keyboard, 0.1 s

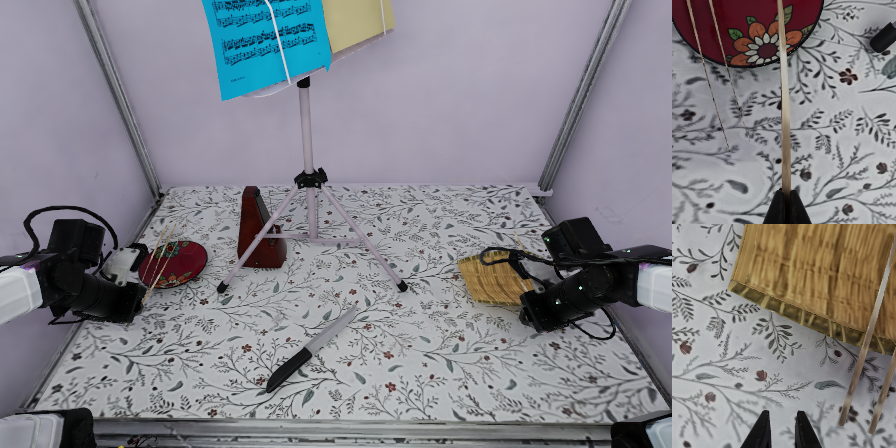R 347 585 416, -10 93 37, 96 -1 28, 13. L -385 574 436, 7 89 45, 99 1 -16, 4. Camera 663, -1 65 76, 100 2 0

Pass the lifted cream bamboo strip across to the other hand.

R> a6 r2 s1 q2 z22 L> d2 r3 s10 e2 x4
